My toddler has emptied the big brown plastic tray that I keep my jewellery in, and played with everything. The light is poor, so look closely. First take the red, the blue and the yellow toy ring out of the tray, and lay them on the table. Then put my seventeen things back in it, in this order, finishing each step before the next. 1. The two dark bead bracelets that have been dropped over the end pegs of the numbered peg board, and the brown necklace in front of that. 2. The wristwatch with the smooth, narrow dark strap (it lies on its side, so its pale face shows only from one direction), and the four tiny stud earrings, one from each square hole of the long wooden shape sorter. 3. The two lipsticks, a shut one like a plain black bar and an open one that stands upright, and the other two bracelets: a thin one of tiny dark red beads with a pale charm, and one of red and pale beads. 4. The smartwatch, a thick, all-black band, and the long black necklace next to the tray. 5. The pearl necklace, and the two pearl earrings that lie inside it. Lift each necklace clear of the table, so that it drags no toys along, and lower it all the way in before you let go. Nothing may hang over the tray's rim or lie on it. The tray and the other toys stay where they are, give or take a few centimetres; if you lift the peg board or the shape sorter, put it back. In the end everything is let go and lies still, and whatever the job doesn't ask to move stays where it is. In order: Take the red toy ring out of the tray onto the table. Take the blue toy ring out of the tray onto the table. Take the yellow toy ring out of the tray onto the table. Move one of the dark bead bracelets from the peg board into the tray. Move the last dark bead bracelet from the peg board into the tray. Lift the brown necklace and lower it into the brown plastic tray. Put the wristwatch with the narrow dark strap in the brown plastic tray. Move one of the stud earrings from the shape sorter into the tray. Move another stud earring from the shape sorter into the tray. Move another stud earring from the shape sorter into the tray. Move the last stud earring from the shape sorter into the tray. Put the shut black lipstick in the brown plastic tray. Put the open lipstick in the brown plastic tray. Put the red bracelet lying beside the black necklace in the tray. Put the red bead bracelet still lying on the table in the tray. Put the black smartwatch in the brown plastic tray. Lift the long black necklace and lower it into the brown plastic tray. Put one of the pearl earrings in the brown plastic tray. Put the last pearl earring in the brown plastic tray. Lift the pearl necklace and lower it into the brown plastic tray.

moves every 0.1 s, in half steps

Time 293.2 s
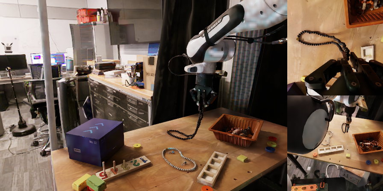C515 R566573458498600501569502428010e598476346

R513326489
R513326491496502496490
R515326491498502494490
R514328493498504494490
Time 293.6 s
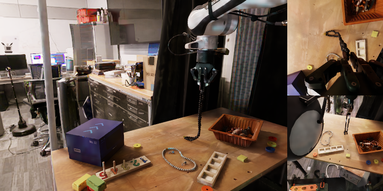C515 R565548458497600501570503428010e600473342

R514328495498504494490
R522342497498504494490
R526356501498504494490
R545384511496506494490
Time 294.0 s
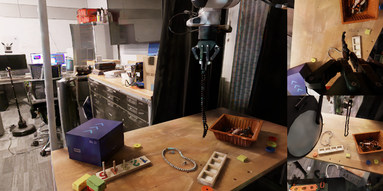C515 R567525457497600501570503428010e600473342

R561408519496504494490
R583440529496504494490
R596460533496504494490
R604478534496504496490
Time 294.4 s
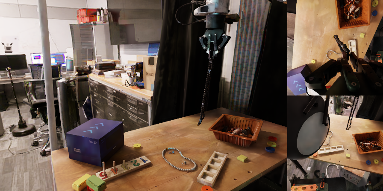C515 R577517460498600502569502428010e601475346

R604486532496502496490
R601488528
R591488523
R571486514
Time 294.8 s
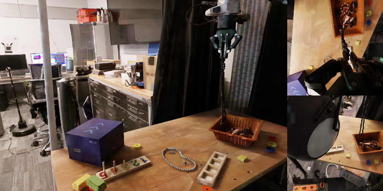C515 R591517465499600501569501428010e603477350

R559486511
R550486507
R544486504
R540488502
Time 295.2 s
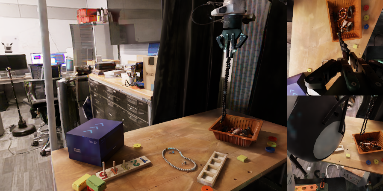C515 R597516468500600501569501428010e604479353

R536488502
R530488500
R528488498
R528488498
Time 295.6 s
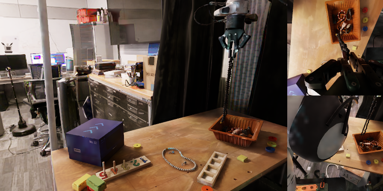C515 R600516469500600501569501428010e605480354

R528488496
R526488495
R522488493
R516488493
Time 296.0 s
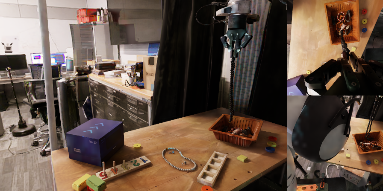C515 R603517470500600501569501428010e606480355

R513488491
R511488491
R511488491
R511488489
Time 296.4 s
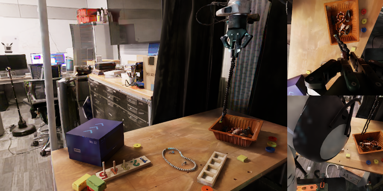C515 R603516469500600501569501428010e606480355

R510488493
R506492496
R504496498
hold
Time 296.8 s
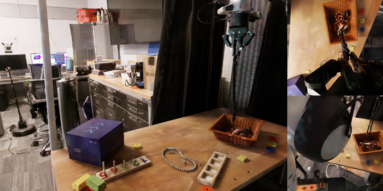C515 R604515469500600500569500427010e606481356

hold
hold
hold
hold
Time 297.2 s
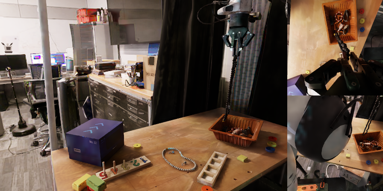C515 R604515469500600500569500427010e606481356

hold
hold
hold
hold
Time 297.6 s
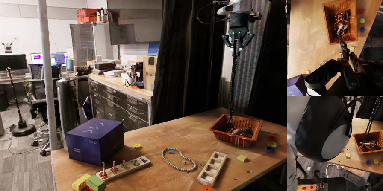C515 R604515469500600500569500427010e606481356

hold
hold
hold
hold
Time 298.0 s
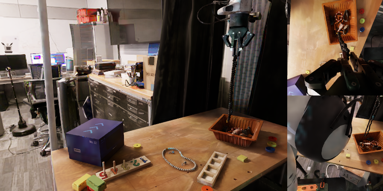C515 R604515469500600500569500427010e606481356

hold
hold
hold
hold
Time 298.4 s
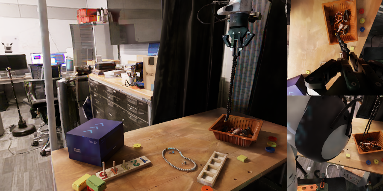C515 R604515469500600500569500427010e606481356

hold
hold
hold
hold
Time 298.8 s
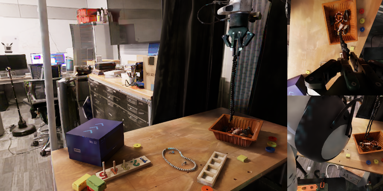C515 R604515469500600500569500427010e606481356

hold
hold
hold
hold
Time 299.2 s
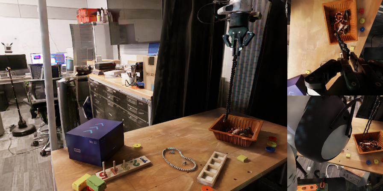C515 R604515469500600500569500427010e606481356

hold
hold
hold
hold
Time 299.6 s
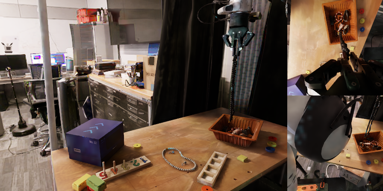C515 R604515469500600500569500427010e606481356

hold
hold
hold
hold
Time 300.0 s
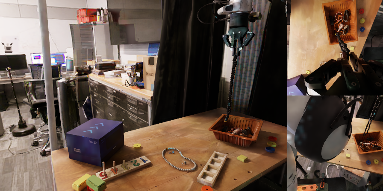C515 R604515469500600500569500427010e606481356

hold
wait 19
R500522502
R500542502
R500570498
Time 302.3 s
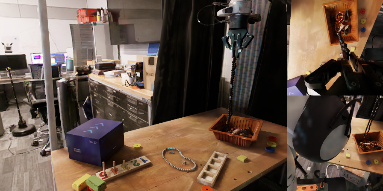C515 R604518470500600500569501427010e606480355

R500586494
R502596492
R505598490
R512594499
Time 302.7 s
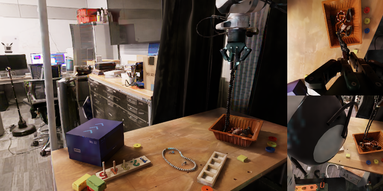C515 R604532471499600500568501427010e606479353

R520588507
R531580524
R542574536
R551572551
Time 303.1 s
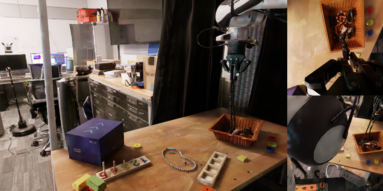C515 R606545473499600500567500426010e606479353

R555572559
R554576565
R552574571
R550570575
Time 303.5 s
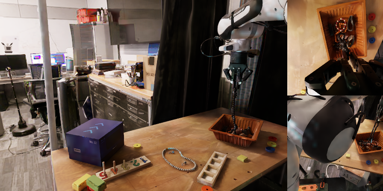C515 R613556479500600500567500426010e607483360

R550570579
R550570577
R552572575
R555574555
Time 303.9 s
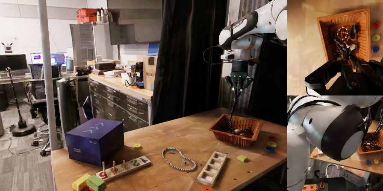C515 R619567486500600500567500426010e609490367

R558576535
R544578506
R527578483
R500578464
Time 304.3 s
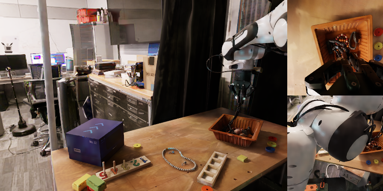C515 R625579488500600500567500425010e610493370

R481574449
R465568440
R458562434
R456560431
